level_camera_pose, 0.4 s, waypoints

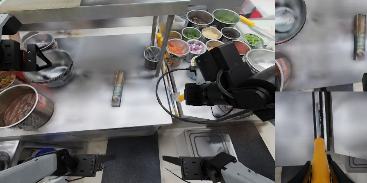R 187 378 185, -4 91 42, 100 3 3, 24. L -319 258 231, 3 87 49, 100 -2 -2, 98. Camera 576, -1 88 47, 100 1 0
R547594296496591542600503503024 L420564308503587549600498498098

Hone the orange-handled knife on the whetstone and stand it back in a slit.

R547611298496597526600504500000
